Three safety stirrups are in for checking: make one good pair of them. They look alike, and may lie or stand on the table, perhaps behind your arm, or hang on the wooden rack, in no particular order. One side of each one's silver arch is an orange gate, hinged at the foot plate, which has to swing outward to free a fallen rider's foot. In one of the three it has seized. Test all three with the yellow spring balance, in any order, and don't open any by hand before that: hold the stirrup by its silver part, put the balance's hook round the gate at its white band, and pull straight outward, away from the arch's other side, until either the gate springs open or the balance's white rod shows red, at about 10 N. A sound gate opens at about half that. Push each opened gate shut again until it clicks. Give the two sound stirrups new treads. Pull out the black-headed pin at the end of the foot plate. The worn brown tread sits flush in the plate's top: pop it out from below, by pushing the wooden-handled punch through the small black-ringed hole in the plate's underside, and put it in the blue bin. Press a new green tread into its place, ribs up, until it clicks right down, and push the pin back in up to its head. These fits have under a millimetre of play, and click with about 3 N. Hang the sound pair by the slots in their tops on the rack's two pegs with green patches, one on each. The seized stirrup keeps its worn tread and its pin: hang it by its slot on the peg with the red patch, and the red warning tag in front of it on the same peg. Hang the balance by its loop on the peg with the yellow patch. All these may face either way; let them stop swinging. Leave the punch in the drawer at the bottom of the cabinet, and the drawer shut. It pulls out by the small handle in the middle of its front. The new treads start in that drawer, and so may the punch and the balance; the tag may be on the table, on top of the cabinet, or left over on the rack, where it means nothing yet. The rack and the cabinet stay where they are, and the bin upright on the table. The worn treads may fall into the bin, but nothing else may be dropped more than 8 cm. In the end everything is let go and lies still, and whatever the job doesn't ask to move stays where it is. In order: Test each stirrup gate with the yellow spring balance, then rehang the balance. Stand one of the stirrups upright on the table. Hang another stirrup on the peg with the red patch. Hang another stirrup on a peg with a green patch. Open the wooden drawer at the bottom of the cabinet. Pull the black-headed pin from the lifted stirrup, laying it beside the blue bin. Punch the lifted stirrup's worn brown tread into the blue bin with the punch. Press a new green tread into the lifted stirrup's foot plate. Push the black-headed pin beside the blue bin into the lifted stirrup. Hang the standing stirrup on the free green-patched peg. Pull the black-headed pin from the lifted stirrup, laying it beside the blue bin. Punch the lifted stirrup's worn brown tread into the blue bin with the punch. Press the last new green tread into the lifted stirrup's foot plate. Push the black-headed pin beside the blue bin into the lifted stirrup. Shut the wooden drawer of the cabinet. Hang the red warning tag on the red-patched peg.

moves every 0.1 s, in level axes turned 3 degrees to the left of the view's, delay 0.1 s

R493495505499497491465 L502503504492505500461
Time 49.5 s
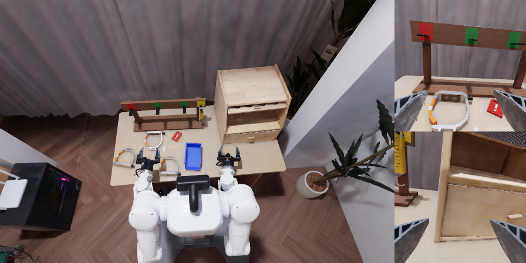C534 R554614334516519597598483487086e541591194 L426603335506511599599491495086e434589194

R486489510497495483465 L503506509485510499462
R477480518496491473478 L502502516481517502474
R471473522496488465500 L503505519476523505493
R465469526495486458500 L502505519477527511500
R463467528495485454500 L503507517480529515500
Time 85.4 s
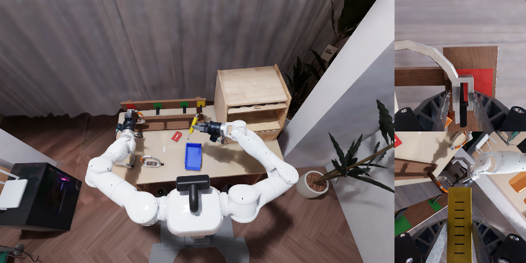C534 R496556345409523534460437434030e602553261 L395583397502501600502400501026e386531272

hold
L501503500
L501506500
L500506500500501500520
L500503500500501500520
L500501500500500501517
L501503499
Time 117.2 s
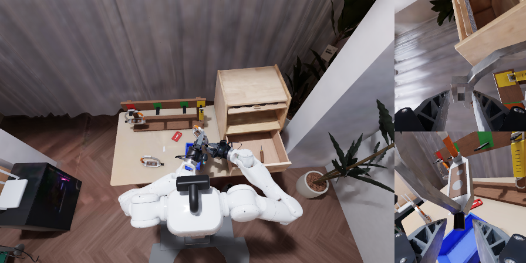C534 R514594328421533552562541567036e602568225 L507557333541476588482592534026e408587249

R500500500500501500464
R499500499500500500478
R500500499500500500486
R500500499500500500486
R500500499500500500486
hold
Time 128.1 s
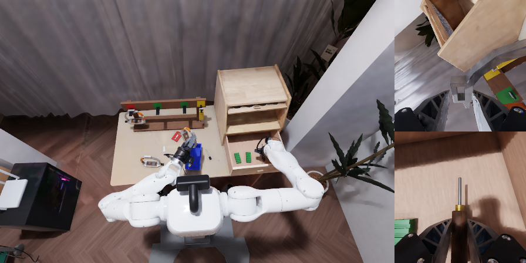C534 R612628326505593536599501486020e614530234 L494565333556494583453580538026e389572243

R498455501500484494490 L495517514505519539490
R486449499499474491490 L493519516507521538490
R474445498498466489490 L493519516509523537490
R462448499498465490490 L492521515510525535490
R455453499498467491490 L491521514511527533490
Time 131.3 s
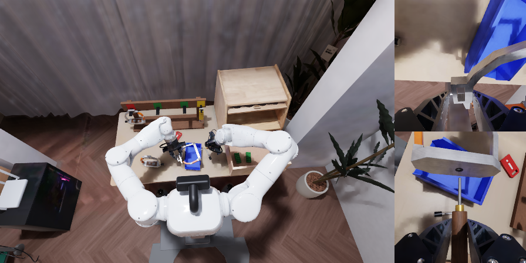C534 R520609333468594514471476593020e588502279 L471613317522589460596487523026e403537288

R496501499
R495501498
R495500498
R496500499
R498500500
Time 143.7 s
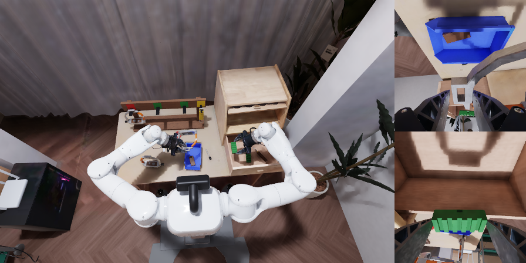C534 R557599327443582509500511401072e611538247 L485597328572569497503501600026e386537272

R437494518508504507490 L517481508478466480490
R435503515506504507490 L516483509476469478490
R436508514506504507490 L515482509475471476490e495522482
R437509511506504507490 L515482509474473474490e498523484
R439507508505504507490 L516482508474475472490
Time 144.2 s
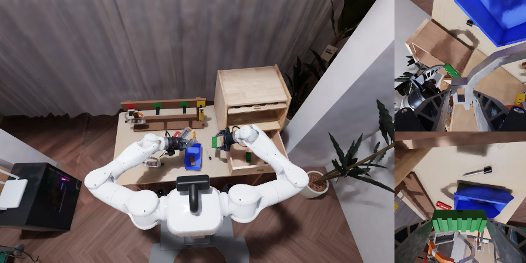C534 R529598337437574524489523403072e608544253 L493588333587544520459546579026e382545263

R447501505503502505490 L514485507477481474490
R455497503502500503490 L513487505480485477490
R460494504 L510490504485490482490
R462493504 L509493502489494486490
R468497505 L505495502495497493490
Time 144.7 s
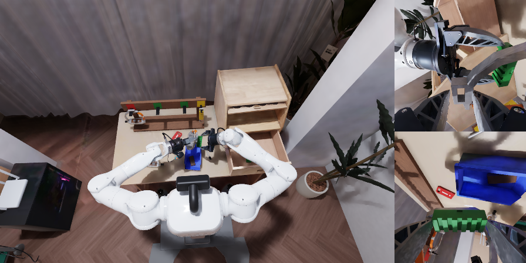C534 R503600340434568531483527405072e601553263 L499580338591516539469588537026e383553259

R474502506e484514513 L502497500
R487503504e491510506 L501498500
R495499501 L501498500
R501498501 L501498500
hold
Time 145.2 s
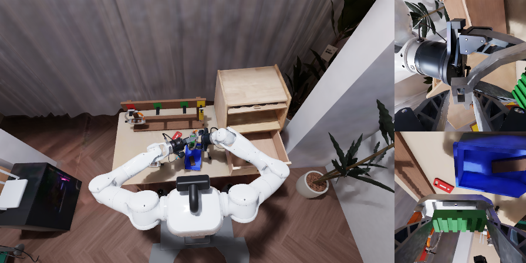C534 R495600342433568531483527405072e596558267 L500580338591513540472590534026e383554259

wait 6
R499502502500500502490
R498504505501500503490
R500505506
R499504504501500502490
R498505505
R499506504
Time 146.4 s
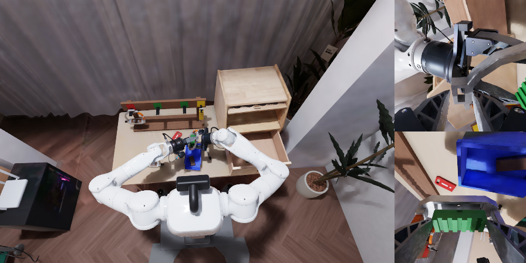C534 R495601343431565532483528406072e595558267 L500580338591513540472590534026e383554259

R499506503
R499506502
R498507502
R498507502
R498507502
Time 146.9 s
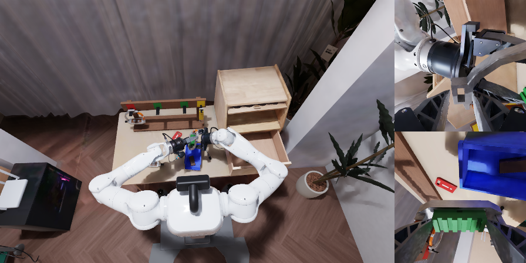C534 R494603345430564532482528406072e594560268 L500580338591513540472590534026e383554259

R498508502 L501499498
R498507502
R498505501
R499504501
R500504500 L501499498
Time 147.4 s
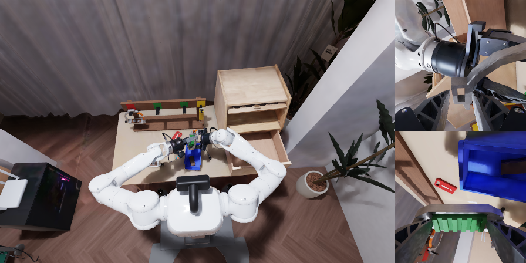C534 R493605346430564532482528406072e593560268 L500580338590514541471590534026e383554259

R500503500 L501499498
R500503500 L501499498
R501503500 L501499498
R501503500 L501499498
R500503500 L501499499
R501503500 L501499499
R501503500 L501499499
R501502500 L501499499
R501501500 L501499499
R501501500500500500514
R501501500500500500508
R501502500500501500506
R501502500 L498503503
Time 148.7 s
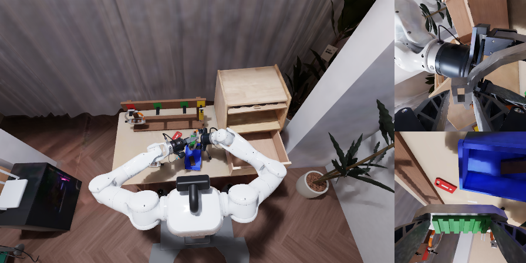C534 R493605345430564532482528406080e593560268 L500579337591513539473590534026e383554259

R501502500 L498503503
L498502503
R508494496 L498502502
R515487493 L499501501
R520481492
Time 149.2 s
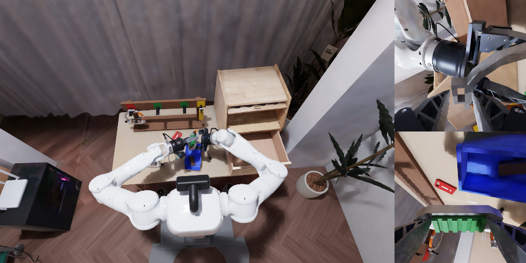C534 R496604344430564532482528406079e595559266 L500579338591513540472590534026e383554259

R521479491
R524477490497504501460
R526476489493508503460
R520484492484519506472
R513493496477530509491
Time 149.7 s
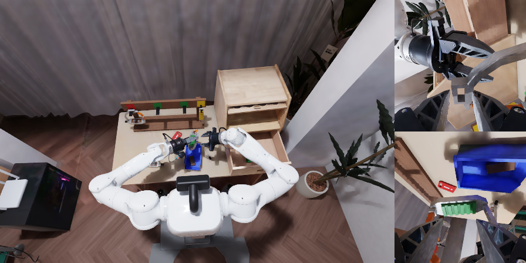C534 R507594340431565533471518406043e603554259 L500579338591513540472590534026e383554259

R507501493473534512500
R508505491473536513500
R507511490473536515500
R506514488473537517500
R507519487473539518500e503506480
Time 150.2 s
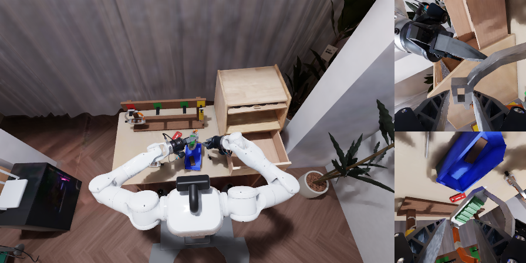C534 R512595337440568543423467445038e603560249 L500579338591513540472590534026e383554259

R506522486474540519500e504501482
R508528484475539518500
R505527484477538520500
R504528484478537522500
R504530484479538523500
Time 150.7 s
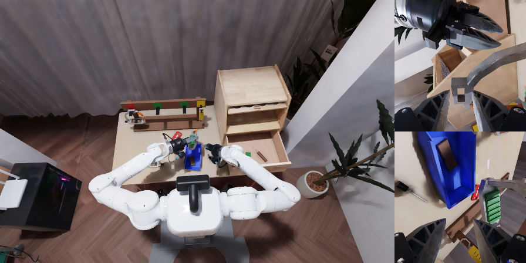C534 R516606333450569552428433519038e603565240 L500579338591513540472590534026e383554259

R503531484480538523500
R501530483481538525500
R501528485482538526500
R502528485483538527500
R503524488484538528500
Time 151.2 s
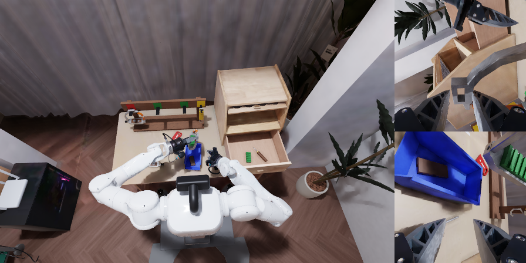C534 R519622325461569561503434575038e591579223 L500579338591513540472590534026e383554259

R504523488484539528500
R506516492485539529500
R505511493486539529500
R508503497487535526500
R506496498489530523500
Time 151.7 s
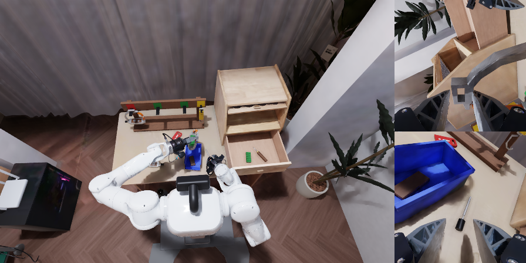C534 R521630322471568567572470562038e567591205 L500579338591513540472590534026e383554259

R508491501492524517500e444506491
R506491500494518513500e453503496
R504493500497510507500
R502496501500503503500
hold
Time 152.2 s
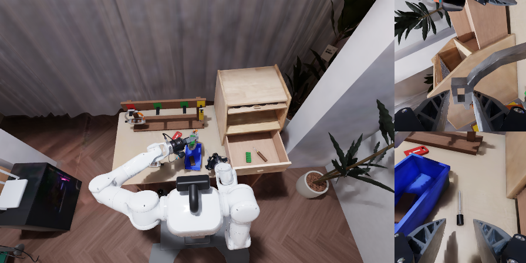C534 R524628321477571567595500533038e543594201 L500579338591513540472590534026e383554259

hold
hold
hold
R498510503
R497521507
R497527508
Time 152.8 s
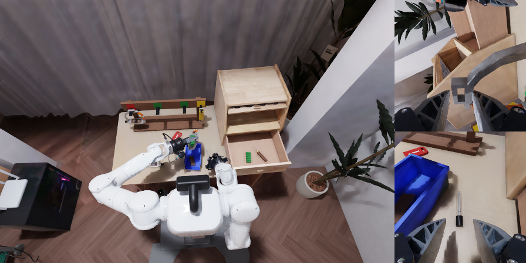C534 R524630322476570567594501533038e542594201 L500579338591513540472590534026e383554259

R497525508
R498521508e487502507
R498518507e487502507
R498512506
R499509504
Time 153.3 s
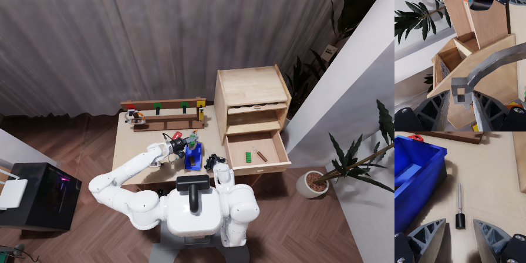C534 R523640325476570567594501533038e538595203 L500579338591513540472590534026e383554259

R500505503
R500502502
R501500502500501499462
R501500501500501499462
R499500500500500500476
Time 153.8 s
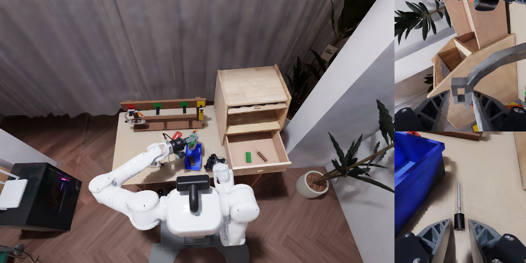C534 R523642326477570567595501532019e537595204 L500579338591513540472590534026e383554259

R499500500500500500487
R500500500500500500487
R500500500500500500487
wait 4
R500488500 L493499504502493495490
R500477500 L486497508504487489490
R497464500504497503490 L480498509505481484490
R495460498507494506490 L476496512506477481490
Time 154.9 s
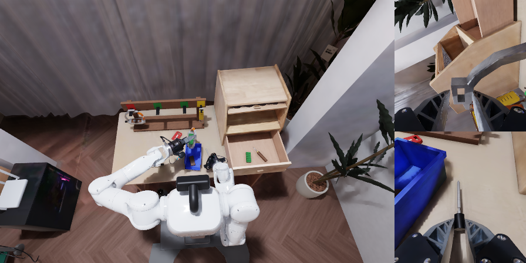C534 R522637326476570567594502533014e538595203 L496578341585501553477591535026e383557256

R482465487513488512490 L475497511506476479490
R468470478517484517490 L475496512507477478490
R468482488513486514490e499492483 L480500510506481482490
R473486507511489511490e497503506 L484501508505485487490
R480488518506495506490 L492500504503493493490
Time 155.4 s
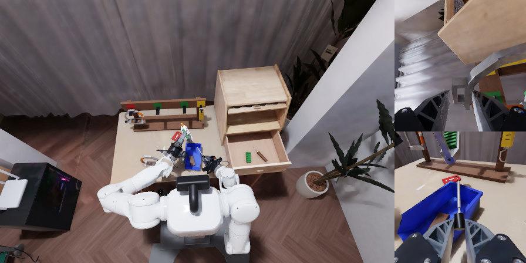C534 R509621322446544572583512555014e541591196 L483575347553469579494591540026e388569251

R487492519 L498501501
R491493512
R497497504
hold
hold
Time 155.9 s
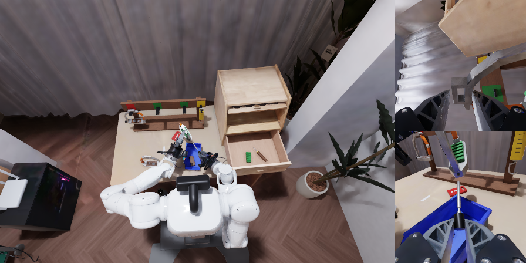C534 R504618327443541572581513557014e539594202 L482575348548465580496591542026e391572251

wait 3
R499500503
R497500506500500501490
R494499508
R493499508
R496499505
R498499502
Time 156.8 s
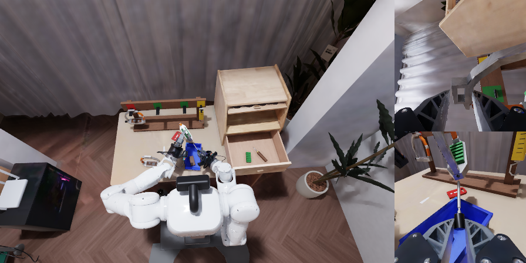C534 R502618330443540572581513557014e539595204 L482575348549465580496591542026e391572251

R499500500
hold
R498499502501500501490
R496498503
R496497504
R496497504
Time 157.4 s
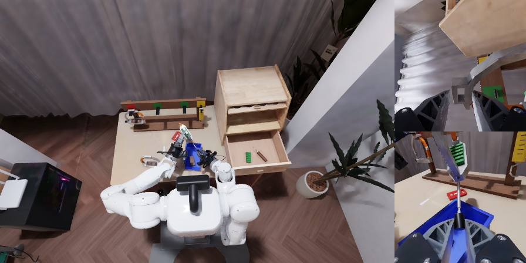C534 R502618331443539572581514557014e538595205 L482575348549465580496591542026e391572251

R498498503
hold
R498499501
R498499502
R497499503
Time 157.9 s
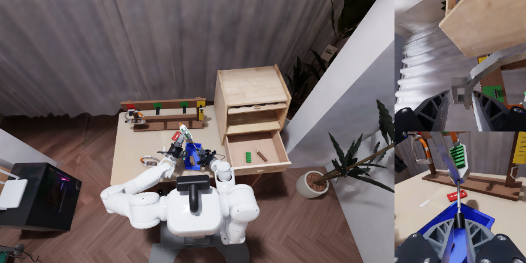C534 R501617332443539572581514557014e538596206 L482575348549465580496591542026e391572251

R497499504
R496497505
R496497505
R497498504
R497498504
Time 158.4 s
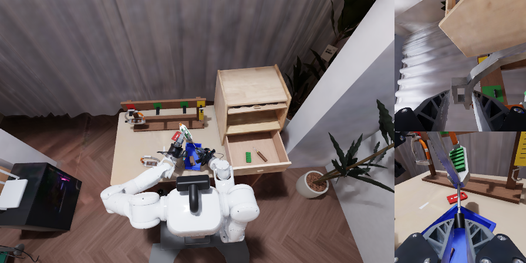C534 R500616334443539572581514557014e537596208 L482575348548465580496591542026e391572251

R496497505
R496497505
R495497505
R495497506
R496497505
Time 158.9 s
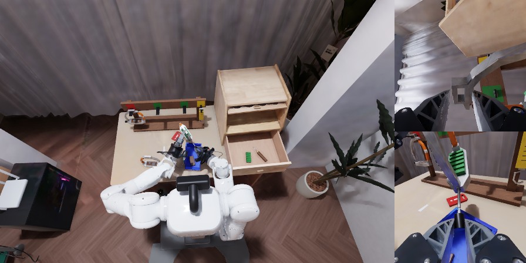C534 R498615336443539572581514557014e536597211 L482575348548465580496591542026e391572251

R496497505
R495497505
R495497505
R496497505
R495497505
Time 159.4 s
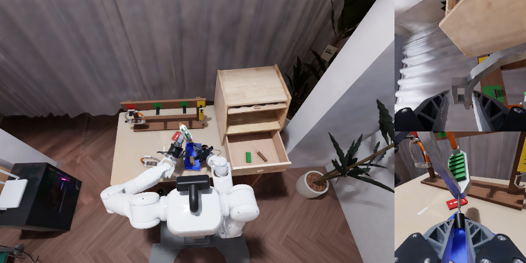C534 R497614339443539572581514557014e535598213 L482575348548465580496591542026e391572251

R495497505
R495497505
R495497505
R496497505
R495497505
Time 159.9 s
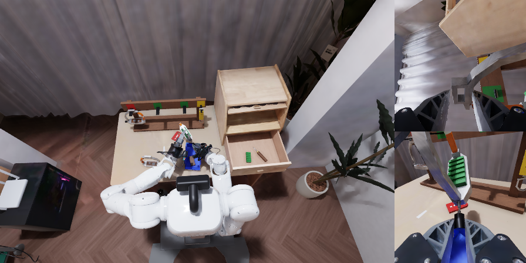C534 R495613341443539572581514557014e535598216 L482575348548465580496591542026e391572251

R495497505
R495497505
R497498502
R498499501
hold
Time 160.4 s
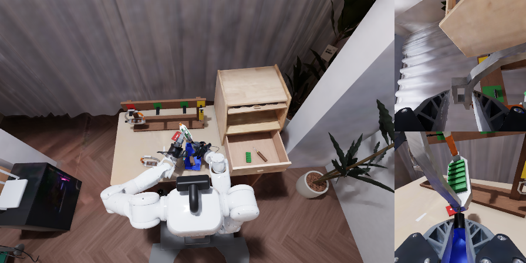C534 R494612343443539572581514557014e534598219 L482575348548465580496591542026e391572251

hold
R498500502
R496499504
R496499505
R497499504
R497499504
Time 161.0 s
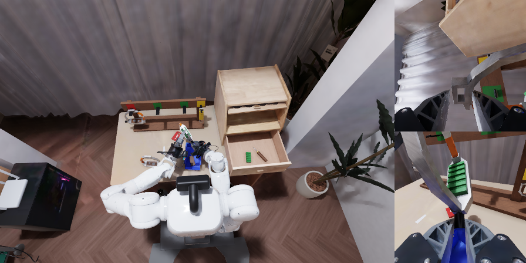C534 R493611345443539572581514557014e533599220 L482575348548465580496591542026e391572251

R497499504
R498500503
hold
hold
hold
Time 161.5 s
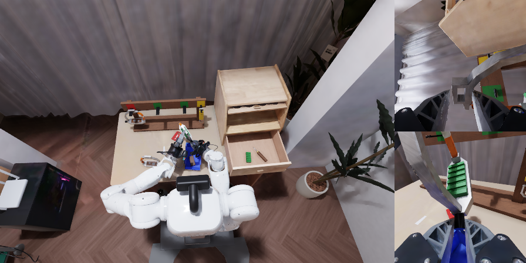C534 R492611346442539572581514557014e533599221 L482575348548465580496591542026e391572251

hold
hold
R500500501500500500521
R500500501500500500521
R500499500500500500516
L499499501
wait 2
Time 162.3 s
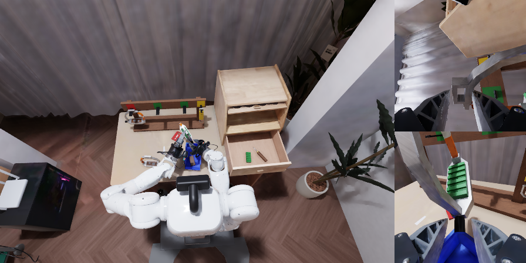C534 R492611346443539572581514557033e533599221 L482575348549465580496591542026e391572251

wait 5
R505497494
R509494488
R514492484
R516491482
R515492485 L491504503498492496490
R512494488 L482508505497484493490
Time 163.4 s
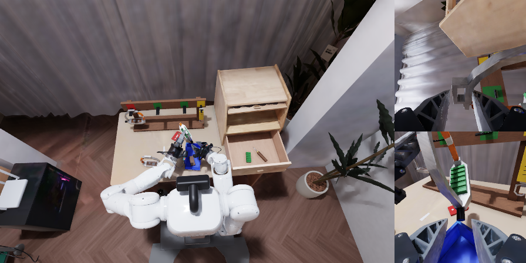C534 R496607339442539572581514557033e536598216 L481575349546465581496591542026e392573250

R507497493 L472515505495477489490
R503499498 L462518505493473486490
L452519507490471486490
L446518509489471487490e527527477
L444511517487472489490e542534466
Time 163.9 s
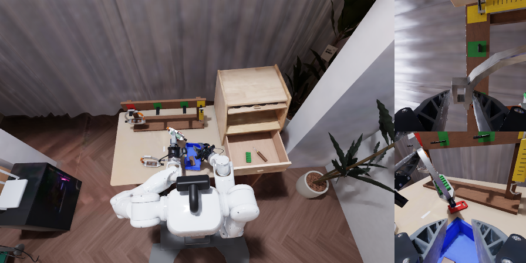C534 R499606337443539572581514557033e537598213 L464581352504469595498595531026e400583246

L442508522485473491490
L445502532485475494490
L455499539485478497490
L475496540488485500490e540505535
L488497538492490501490e532498536
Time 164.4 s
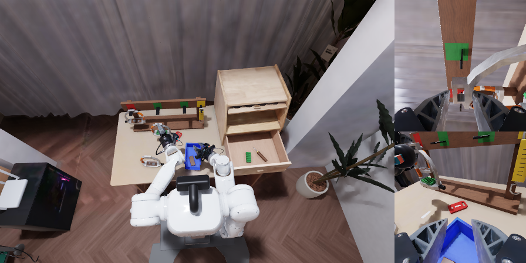C534 R499606337442539572581514557033e537598213 L438584367456497590501600503026e424595242

L497500532496496501490
L500500527
L501501515e516500506
Re495499499 L501501505e513502499
Re495499499 L500502500
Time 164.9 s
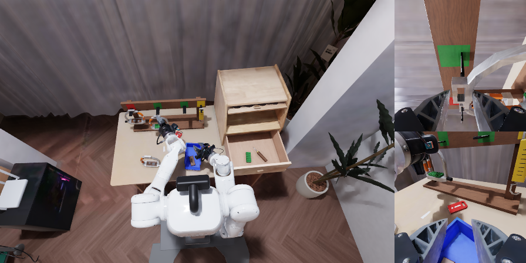C534 R499606337442539572581514557033e537598213 L436583380451501587499600498026e434594253

L500502500
hold
hold
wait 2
L502501503
L502501505500499499490
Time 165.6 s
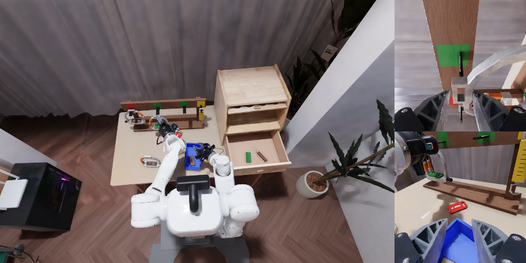C534 R499606337442539572581514557033e536598213 L436584380451501587500600498026e436595253

L502500505e522501500
L501499505e525502498
L499503505
L498501506
L499499506e519499501
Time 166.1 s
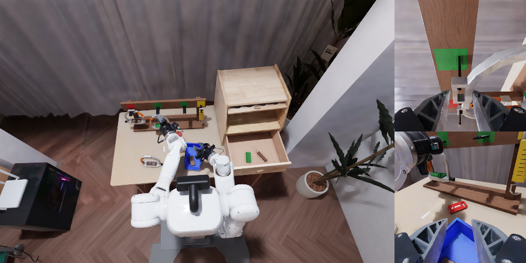C534 R499606337442539572581514557033e536598213 L436584383450502587500600498026e443595253

L500499506e523499500
L499502505
L497501506
L499499508
L500499506e516497503
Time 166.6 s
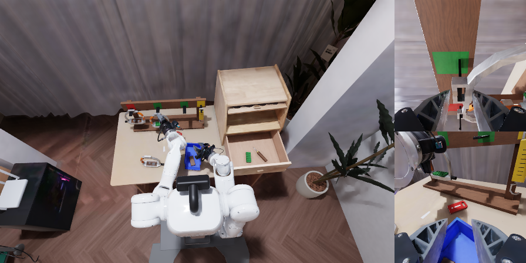C534 R499606337442539572581514557033e536598213 L436584386450502587500600498026e448594254

L501499506e518497503
L499501506
L498500505
L500498506
L501500507
